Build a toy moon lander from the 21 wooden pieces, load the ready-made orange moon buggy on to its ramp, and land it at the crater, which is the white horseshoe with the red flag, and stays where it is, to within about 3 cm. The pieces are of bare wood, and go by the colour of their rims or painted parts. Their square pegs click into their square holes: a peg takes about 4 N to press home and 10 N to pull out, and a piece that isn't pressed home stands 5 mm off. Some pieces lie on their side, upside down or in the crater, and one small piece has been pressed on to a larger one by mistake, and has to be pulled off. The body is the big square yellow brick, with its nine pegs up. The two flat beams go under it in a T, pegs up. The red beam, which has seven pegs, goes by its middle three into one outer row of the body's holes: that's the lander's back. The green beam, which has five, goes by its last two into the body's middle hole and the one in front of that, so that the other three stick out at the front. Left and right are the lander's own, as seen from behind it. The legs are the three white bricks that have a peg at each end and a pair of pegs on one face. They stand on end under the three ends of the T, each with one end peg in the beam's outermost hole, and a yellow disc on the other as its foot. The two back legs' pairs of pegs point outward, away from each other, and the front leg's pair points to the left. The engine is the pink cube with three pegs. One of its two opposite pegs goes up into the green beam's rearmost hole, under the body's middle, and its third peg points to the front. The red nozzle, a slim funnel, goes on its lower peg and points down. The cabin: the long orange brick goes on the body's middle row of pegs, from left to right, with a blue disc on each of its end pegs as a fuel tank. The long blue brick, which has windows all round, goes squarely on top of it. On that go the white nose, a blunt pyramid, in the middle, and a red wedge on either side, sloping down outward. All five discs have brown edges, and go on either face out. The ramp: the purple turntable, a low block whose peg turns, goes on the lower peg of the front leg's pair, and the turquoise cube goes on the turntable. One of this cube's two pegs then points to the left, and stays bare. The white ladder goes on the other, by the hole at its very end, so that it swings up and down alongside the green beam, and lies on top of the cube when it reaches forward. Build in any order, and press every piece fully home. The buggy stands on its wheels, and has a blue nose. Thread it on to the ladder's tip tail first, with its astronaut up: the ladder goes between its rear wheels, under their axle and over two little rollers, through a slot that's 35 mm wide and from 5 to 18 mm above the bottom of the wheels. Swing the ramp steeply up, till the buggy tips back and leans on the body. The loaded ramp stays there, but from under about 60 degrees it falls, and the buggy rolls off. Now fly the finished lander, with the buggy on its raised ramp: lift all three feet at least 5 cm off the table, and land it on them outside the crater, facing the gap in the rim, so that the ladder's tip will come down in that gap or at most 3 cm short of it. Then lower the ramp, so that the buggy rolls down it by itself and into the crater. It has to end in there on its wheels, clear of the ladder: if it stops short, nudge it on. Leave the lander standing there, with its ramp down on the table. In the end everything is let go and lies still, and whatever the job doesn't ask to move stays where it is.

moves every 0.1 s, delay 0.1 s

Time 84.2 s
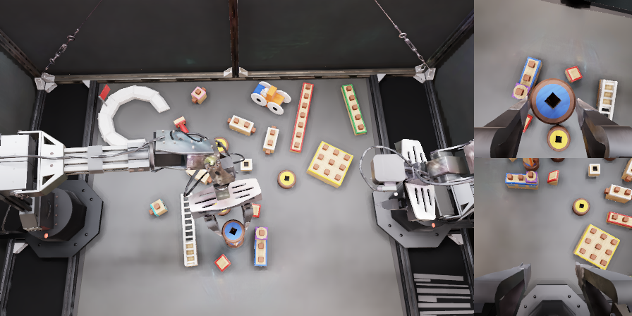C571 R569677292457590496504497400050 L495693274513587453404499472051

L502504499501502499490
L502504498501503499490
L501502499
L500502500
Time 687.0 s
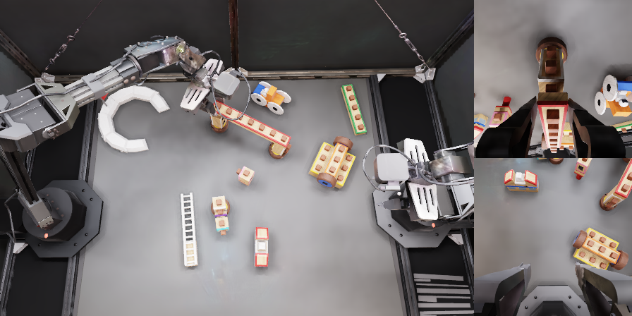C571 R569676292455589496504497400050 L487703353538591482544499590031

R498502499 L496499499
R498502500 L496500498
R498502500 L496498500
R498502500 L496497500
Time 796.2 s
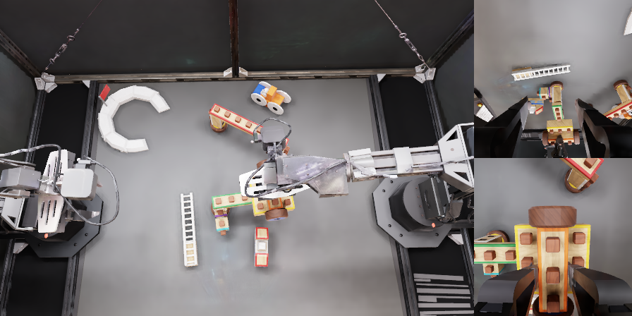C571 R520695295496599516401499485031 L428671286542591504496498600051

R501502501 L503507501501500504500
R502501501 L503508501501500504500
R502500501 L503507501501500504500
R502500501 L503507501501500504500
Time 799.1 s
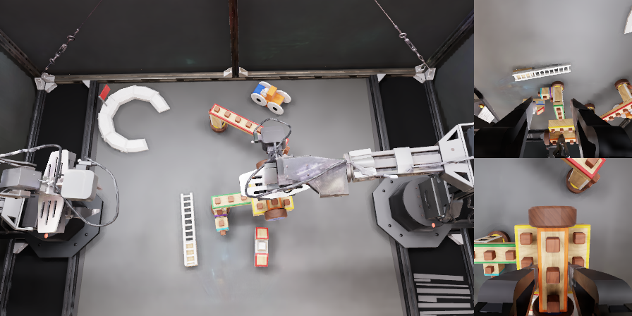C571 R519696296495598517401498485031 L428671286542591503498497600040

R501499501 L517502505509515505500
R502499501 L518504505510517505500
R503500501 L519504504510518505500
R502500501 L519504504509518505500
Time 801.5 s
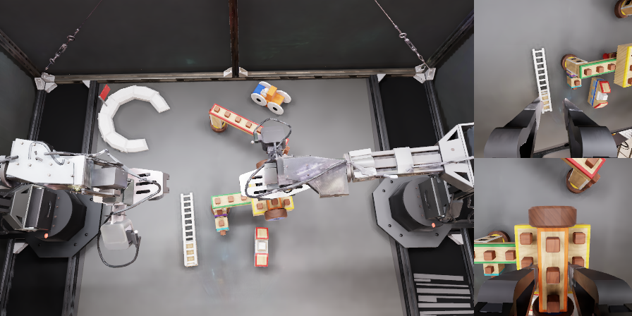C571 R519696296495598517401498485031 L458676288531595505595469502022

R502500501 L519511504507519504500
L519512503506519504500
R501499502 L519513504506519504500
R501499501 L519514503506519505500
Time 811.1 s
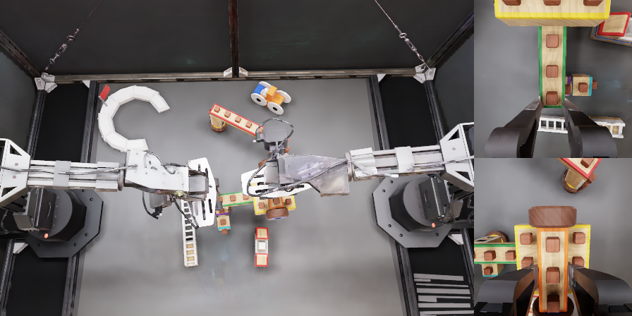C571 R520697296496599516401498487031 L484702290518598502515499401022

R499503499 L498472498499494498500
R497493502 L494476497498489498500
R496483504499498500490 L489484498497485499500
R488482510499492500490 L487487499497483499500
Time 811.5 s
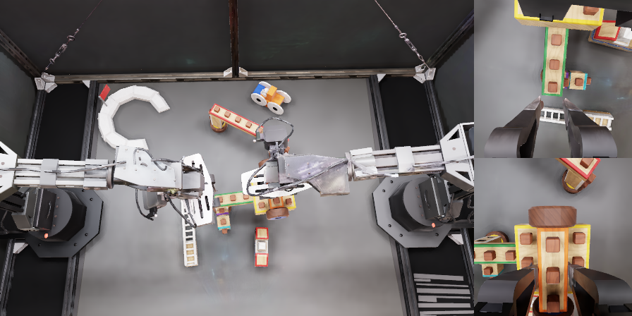C571 R520696296496599516401499486031 L483694290519598502524497403022

R484486516498486500490 L486489499496482499500
R482491520498483500490 L485491499496481499500
R481492523498482501490 L485492499496480499500
R481492524498480501490 L485492498496480498500
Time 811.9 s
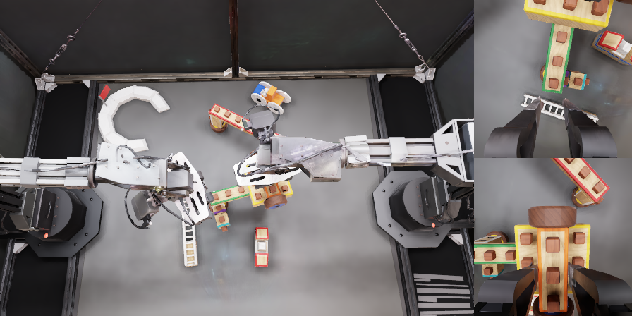C571 R516691303495599514405499470031 L479689290522598503546492412022

R480492525498480501490 L484494498496481499500
R482493528499480501490 L484493499495481499500
R483493528499480502490 L484494500495481499500
R484492529499480502490 L484496499495480499500
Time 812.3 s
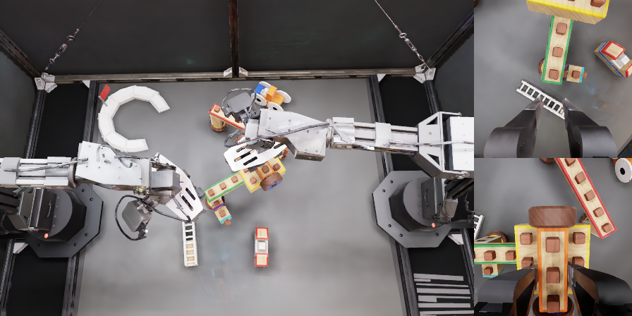C571 R511688313492599511415499447031 L474685289525597503566486427022

R484493529499480502490 L485496499495480499500
R486494530499480502490 L484497498495480500500
R487494531500480503490 L483497499495481500500
R488494531501480503490 L484496498495481499500
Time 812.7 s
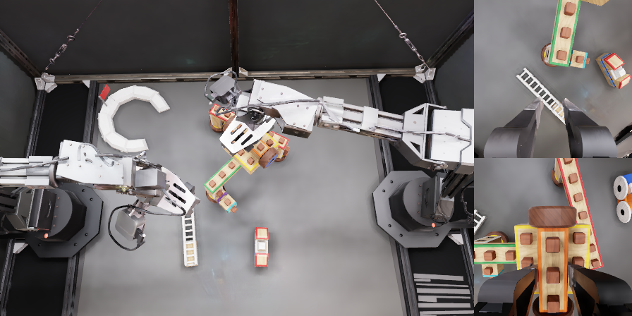C571 R506686325489599508431498427031 L470681289527596504582479447022

R489494532501480503490 L484498499494480499500
R492508524500484502490 L484499498494480499500
R494521517500489502490 L483500497494481500500
R495518506499494502490 L484500498494481500500
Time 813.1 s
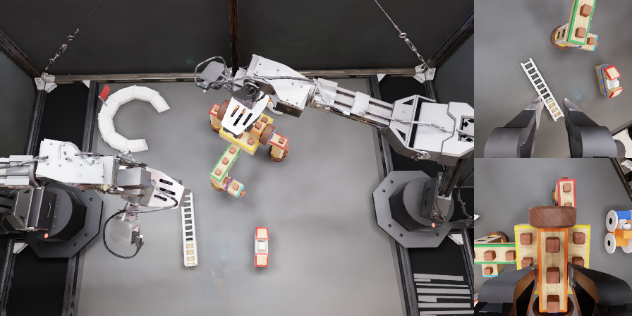C571 R504687336486599507449499414031 L465678289529596504592474470022

R497511501499497501490 L484499498494481500500
R498505497 L484500498494481500500
R498502497 L483501497494481500500
R498503498 L484502497494480500500
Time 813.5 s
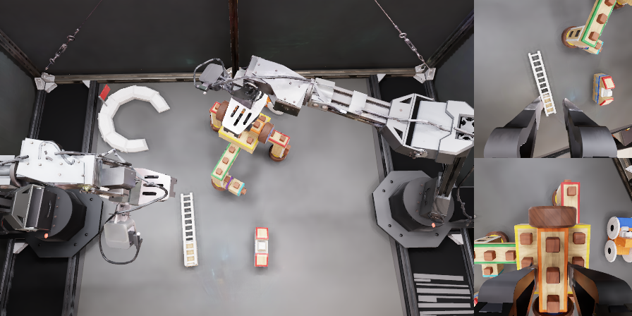C571 R503690337485599507451498413031 L460676289530595505595470492022

R498501498 L484501497494481500500
R498502497 L485502497494481500500
R498502498 L484503499494481500500
R497501498 L484502499493481500500
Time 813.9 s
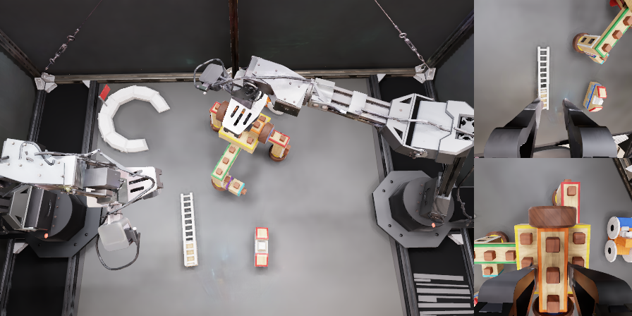C571 R503690337485599506452498413031 L454674288532595505592468521022

R498501497 L485503498493481500500
R497501497 L485504498493480500500
R498500498 L486504498493481500500
R498501498 L485504498493481501500
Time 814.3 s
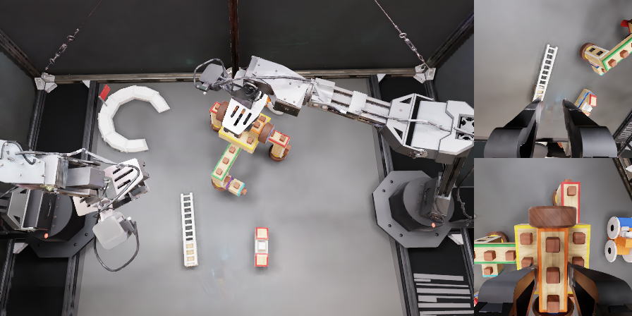C571 R503690337485599506452498413031 L449673288534594505583468546022

R498502498 L486504497493481500500
R498501499 L486505496493481500500
R498501498 L486506497493482501500
R498501499 L486506498493482501500
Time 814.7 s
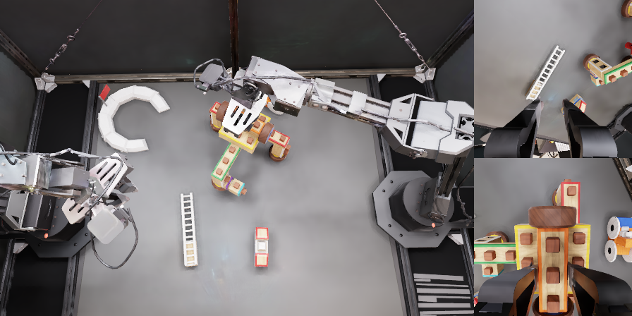C571 R503690337485599506452498413031 L444672287536593505568470567022

R498501498 L487506498492481500500
R498501498 L487506498492481500500
R498502498 L488506498492481501500
R498502498 L487506498492481501500
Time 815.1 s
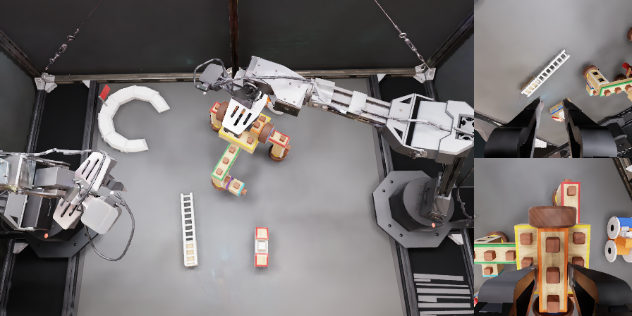C571 R503690337485599506452498413031 L439671287537593505549476584022

R497501497 L488507497492481501500
R498501497 L488507497493482501500
R498502497 L489507497493483501500
R498501498 L490507498493484501500
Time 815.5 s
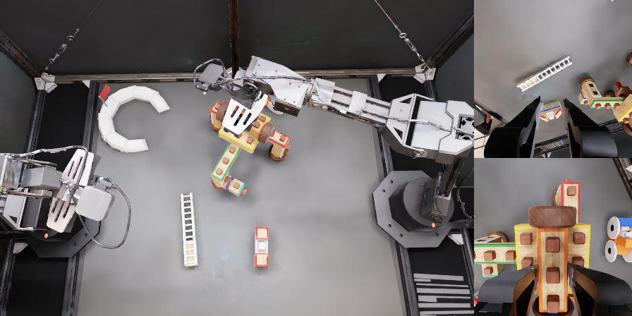C571 R503690337485599506452498413031 L434671286539592504527484595022

R497502497 L492507498494486501500
R498502497 L495508499496490502500
R497501497 L495508499496491502500
R498501498 L494508499495490502500
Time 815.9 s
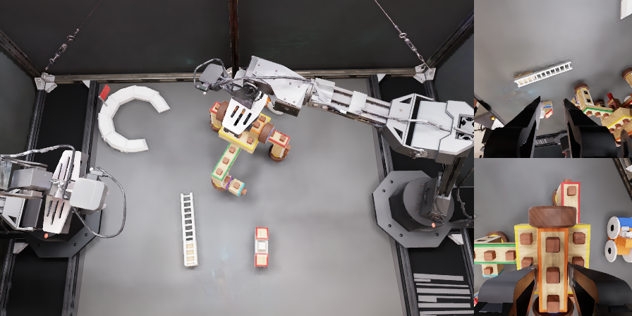C571 R503690337485599506452498413031 L431672286540592504512491599022

R498501498 L496507499496492502500
R498501498 L496507499497492503500
R498502497 L496508500496490503500
R498501497 L498507500498494503500
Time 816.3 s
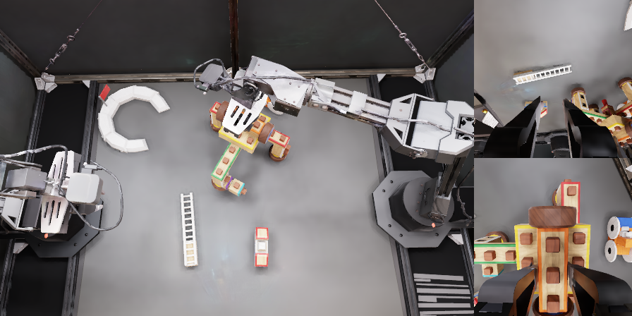C571 R503690337485599506452498413031 L429672285540591503501496600022

R498501498 L500508499499498503500
R499501498 L501507500500499503500
R498501498 L502506500
R497501497 L502506500
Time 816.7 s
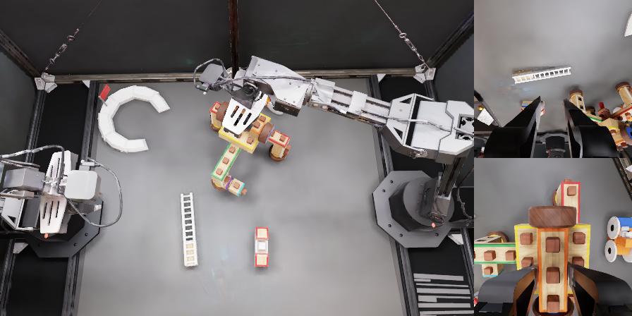C571 R503690337485599506452498413031 L428672285540591503497498600022

R498502499 L502506500
R498501498 L502506500500500503500
R498501498 L502506500
R498502498 L502506500
R498500499 L502506500
R498501498 L502506500
R498502498 L502506500500499503500
R498501499 L502506500
R498501498 L502507499500500503500
R498502498 L502506500
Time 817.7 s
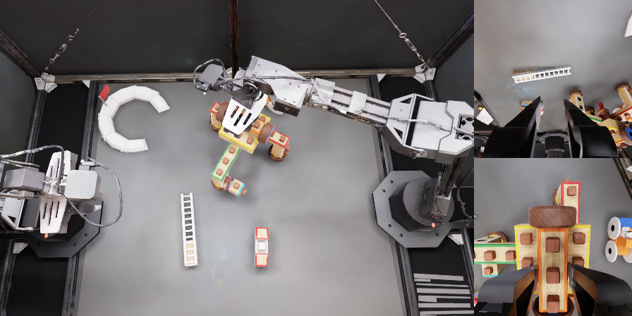C571 R503690337485599506452498412031 L428672285540591503497498600022

R498501498 L502506501501500503500
R499501498 L502506501
R498501499 L502506501
R498501499 L502506500
R499501499 L502506500
R498500498 L502506500
R498501498 L502506500
R499500498 L502506501
L502507501500500503500
R499502499 L502506500
L503505500
L502506501501500503500
L502505501
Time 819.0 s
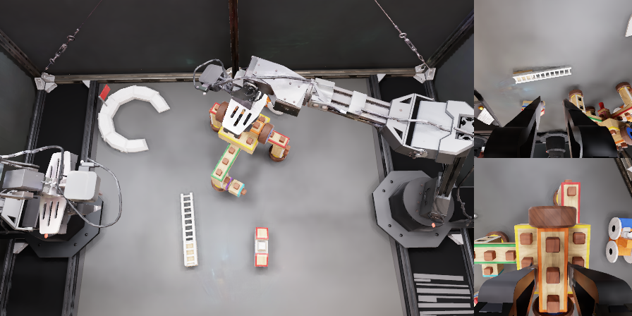C571 R503690337484599506452498412031 L428672285540591503497498600022

L502506500
L502506501500500503500
R500502499 L502506500
L503506501500500503500
L503506501
L502506501501499503500
L503506501501499503500
L503505501
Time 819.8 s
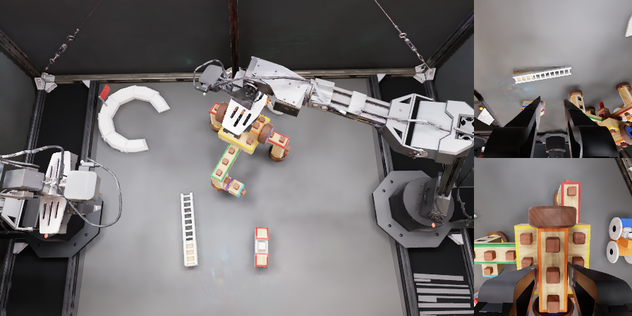C571 R503691337484599506452498412031 L428672285540591503497498600022

L502506501
L502506501
R499500500 L502506500
R499502500 L503505500
R498502500500499500490 L502506501500500503500
R498502499 L502506501
R499502499 L503505500
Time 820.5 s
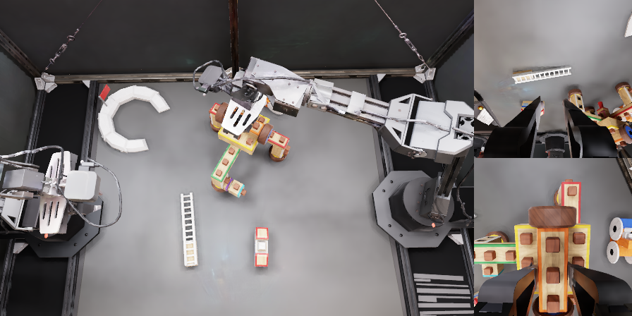C571 R503691337485599506453498412031 L428672285540591503497498600022

L503506501501500503500
L503506501
L503505501
L503506501500499503500
L502506501
L503506500
L503505500
L503505501
L502506501501500503500
L503506501501500503500
L503505501
L503505500
L502506500
R500498500 L502506501500499503500
L503506500500500503500
L502507501500500503500
L502506501
L502506501501499503500
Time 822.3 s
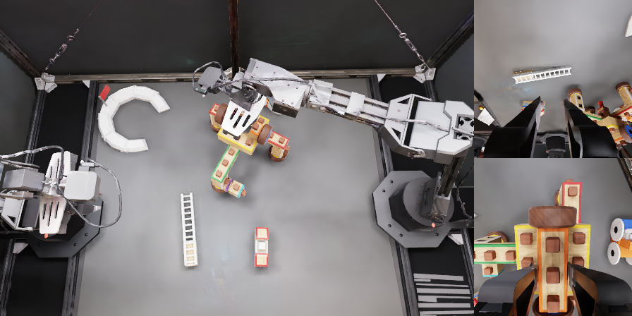C571 R503692336485599505453498412031 L428672285540591503497498600022

L502505501
L502506501
L502506500
L503505500
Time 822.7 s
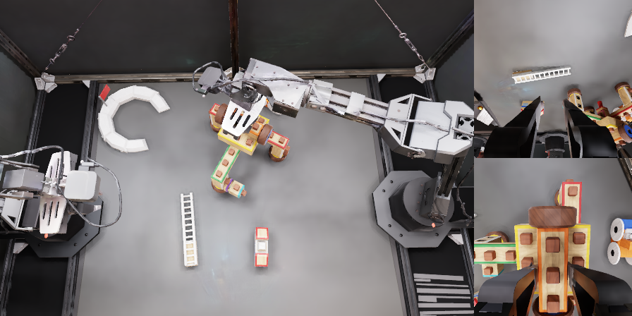C571 R503692336485599505453498412031 L428672285540591503497498600022

L503506500
L503506500
L502506501500500503500
L502507500500500503500
L502506501500500503500
L502505501
L503505502
L502505501
